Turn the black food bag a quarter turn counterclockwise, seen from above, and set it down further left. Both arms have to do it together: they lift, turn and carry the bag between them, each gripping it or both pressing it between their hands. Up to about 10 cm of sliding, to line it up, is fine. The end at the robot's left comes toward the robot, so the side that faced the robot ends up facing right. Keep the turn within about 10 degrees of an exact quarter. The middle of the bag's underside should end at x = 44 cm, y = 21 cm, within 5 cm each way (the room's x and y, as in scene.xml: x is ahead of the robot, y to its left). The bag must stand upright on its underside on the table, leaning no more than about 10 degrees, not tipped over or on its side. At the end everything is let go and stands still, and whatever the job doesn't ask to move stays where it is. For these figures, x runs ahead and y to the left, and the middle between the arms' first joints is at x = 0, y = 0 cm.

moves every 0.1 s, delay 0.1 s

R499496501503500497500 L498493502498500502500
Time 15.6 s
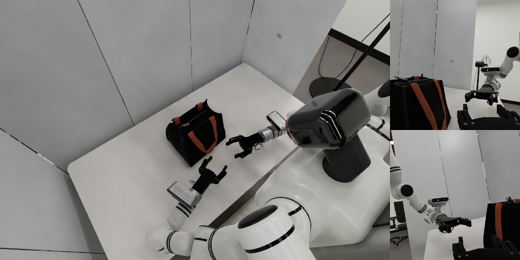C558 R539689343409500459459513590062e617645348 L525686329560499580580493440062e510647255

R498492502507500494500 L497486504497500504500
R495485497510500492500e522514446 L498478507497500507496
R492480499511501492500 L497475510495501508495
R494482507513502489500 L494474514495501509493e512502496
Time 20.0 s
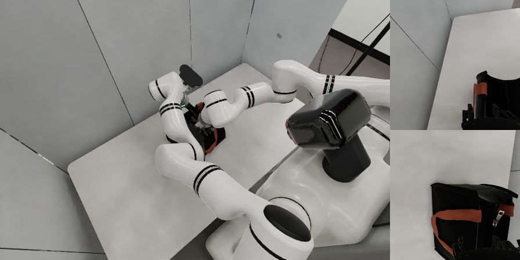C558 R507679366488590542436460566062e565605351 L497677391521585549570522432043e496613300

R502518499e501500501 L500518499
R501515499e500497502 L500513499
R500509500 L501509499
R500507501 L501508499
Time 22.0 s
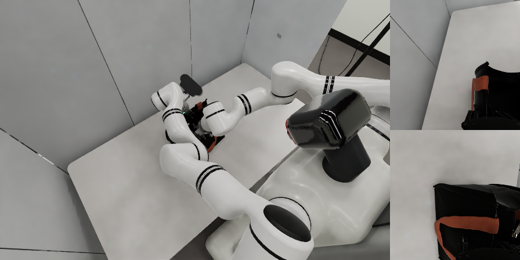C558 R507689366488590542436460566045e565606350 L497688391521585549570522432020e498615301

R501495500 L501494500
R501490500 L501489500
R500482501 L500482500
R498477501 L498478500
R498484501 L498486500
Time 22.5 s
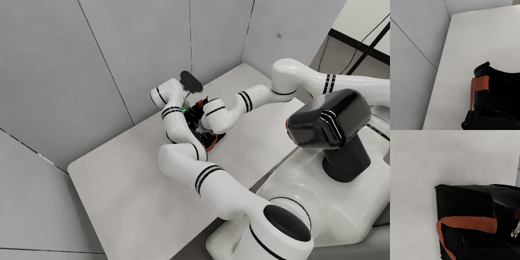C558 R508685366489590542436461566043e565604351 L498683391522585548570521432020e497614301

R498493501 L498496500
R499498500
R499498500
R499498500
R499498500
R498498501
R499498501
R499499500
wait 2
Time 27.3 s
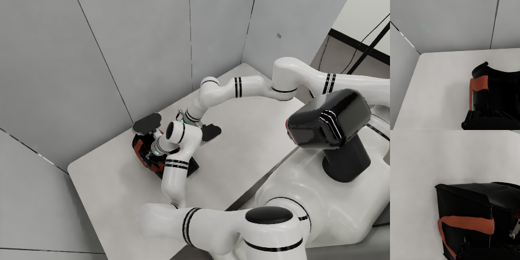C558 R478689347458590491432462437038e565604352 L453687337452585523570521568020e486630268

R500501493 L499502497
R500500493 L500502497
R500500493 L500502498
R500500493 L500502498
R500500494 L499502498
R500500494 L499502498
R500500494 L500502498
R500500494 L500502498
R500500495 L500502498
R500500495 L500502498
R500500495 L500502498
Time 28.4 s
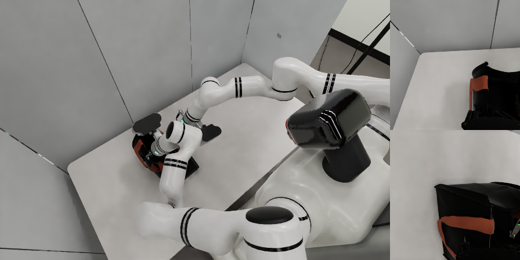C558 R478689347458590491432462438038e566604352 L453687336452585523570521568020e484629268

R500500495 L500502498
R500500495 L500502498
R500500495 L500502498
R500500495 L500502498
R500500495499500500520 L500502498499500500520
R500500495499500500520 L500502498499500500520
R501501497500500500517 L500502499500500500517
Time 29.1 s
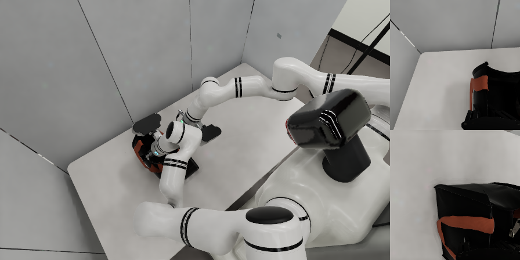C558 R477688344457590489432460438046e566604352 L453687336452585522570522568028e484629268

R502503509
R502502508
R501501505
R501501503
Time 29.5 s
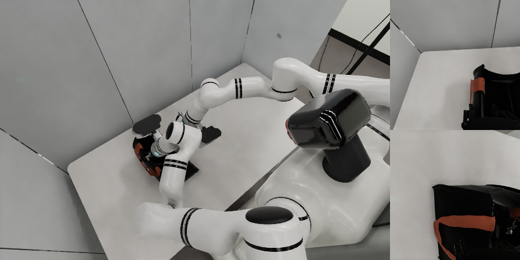C558 R477689344457590489432460438056e566604352 L453688336452585522570522568038e484628268

R501485502 L500485500
R501470502 L500470500
R500455503 L497454499
R502449503 L497449497
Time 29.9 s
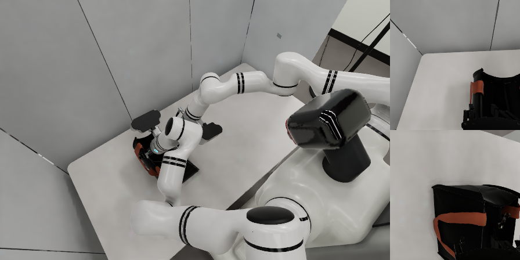C558 R478681344458590489432461438056e567601355 L454680336453585523570521568038e482626269

R511446504 L493446489
R521447506 L491447481
R515469507 L492469485
R504490506 L496490494
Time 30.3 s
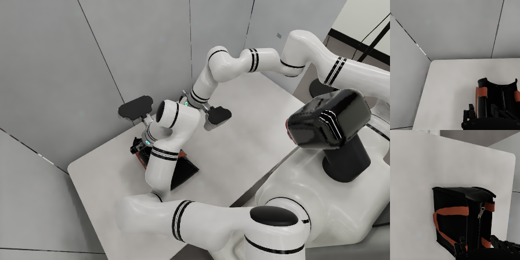C558 R483661345457590490432461438056e570592363 L451660331452585523570521568038e477617271

hold
hold
hold
hold
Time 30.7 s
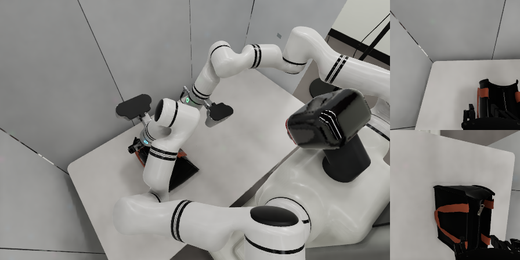C558 R484660346457590490432461438056e571591364 L451659331452585523570521568038e476616271

hold
hold
hold
hold
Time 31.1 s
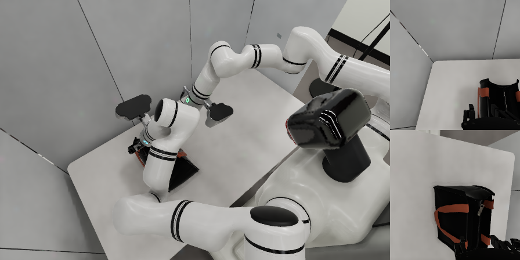C558 R484660346457590490432461438056e571591364 L451659330452585523570521568038e476616271

hold
hold
hold
hold
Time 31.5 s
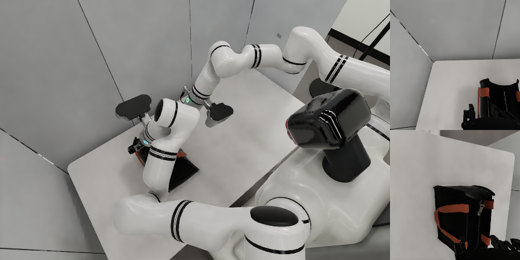C558 R484660346457590490432461438056e571591364 L451659330452585523570521568038e476616271

hold
hold
hold
hold
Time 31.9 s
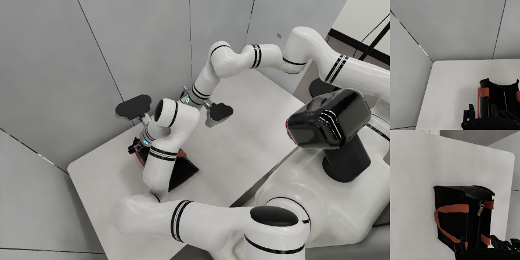C558 R484660346457590490432461438056e571591364 L451659330452585522570521568038e476616271

done
